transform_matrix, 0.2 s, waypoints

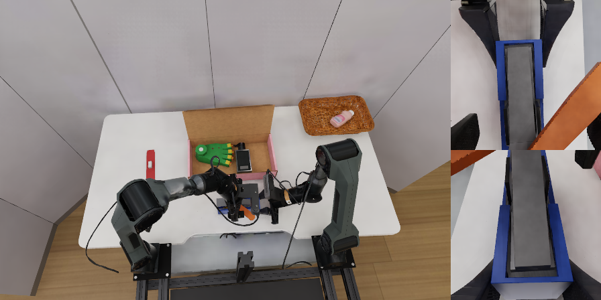R 170 -82 30, 1 82 -57, 100 -1 0, 45. L 161 -20 94, -2 -30 -95, -100 3 1, 88. Camera -147 23 1051, 48 0 -88, -4 -100 -2
right matrix: 0.010 1.000 0.010 0.170 0.565 -0.014 0.825 -0.082 0.825 -0.002 -0.565 0.030; gripper: 0.045
left matrix: -0.023 -1.000 -0.019 0.161 -0.953 0.027 -0.302 -0.020 0.302 0.012 -0.953 0.094; gripper: 0.088

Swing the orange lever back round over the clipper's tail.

right matrix: 0.012 1.000 0.011 0.171 0.565 -0.016 0.825 -0.082 0.825 -0.003 -0.565 0.029; gripper: 0.000
left matrix: -0.017 -1.000 -0.008 0.181 -0.956 0.018 -0.293 -0.057 0.294 0.003 -0.956 0.100; gripper: 0.056
